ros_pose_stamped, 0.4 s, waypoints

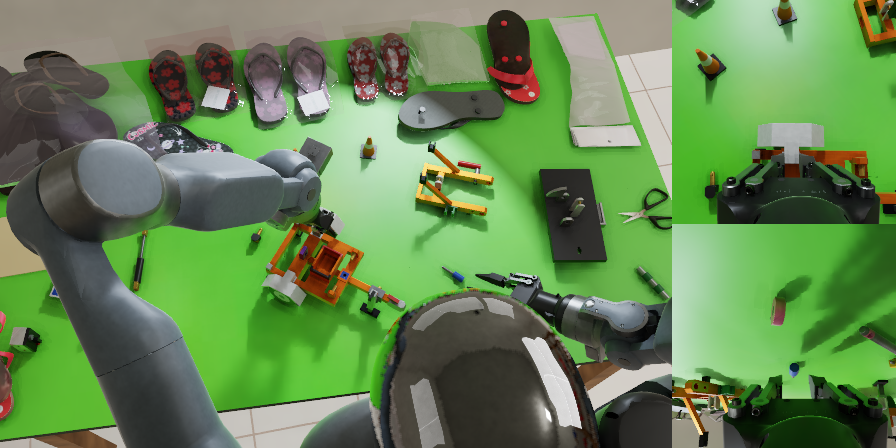R 364 -237 28, 63 60 -50, -69 73 0, 28. L 506 39 87, 21 -16 -96, -63 -78 -1, 16. Camera -38 104 1206, 43 -8 -90, -18 -98 0
right_pose: {position: {x: 0.3641, y: -0.2372, z: 0.0279}, orientation: {x: -0.320, y: 0.806, z: 0.186, w: 0.462}}
right_gripper: {position: 0.0281}
left_pose: {position: {x: 0.5065, y: 0.0392, z: 0.0870}, orientation: {x: 0.934, y: -0.331, z: 0.127, w: 0.042}}
left_gripper: {position: 0.0160}

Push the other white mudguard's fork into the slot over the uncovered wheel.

right_pose: {position: {x: 0.3638, y: -0.2371, z: 0.0276}, orientation: {x: -0.320, y: 0.806, z: 0.186, w: 0.462}}
right_gripper: {position: 0.0277}
left_pose: {position: {x: 0.5066, y: 0.0389, z: 0.0766}, orientation: {x: 0.934, y: -0.331, z: 0.124, w: 0.044}}
left_gripper: {position: 0.0000}
